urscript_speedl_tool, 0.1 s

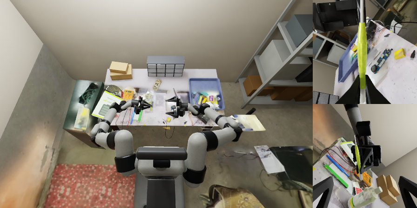R 60 1002 503, -100 3 0, -2 -76 64, 87. L -53 1052 536, 98 19 -9, -20 80 -57, 6. Camera 1205, -1 89 46, 100 1 0

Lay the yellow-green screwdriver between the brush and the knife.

speedl(in_tool([-0.007, -0.004, -0.047, 0.13, -0.09, -0.02]), a=5) # right
rq_move(0) # right
speedl(in_tool([-0.031, 0.076, -0.064, -0.48, -0.11, 0.28]), a=5) # left
rq_move(252) # left
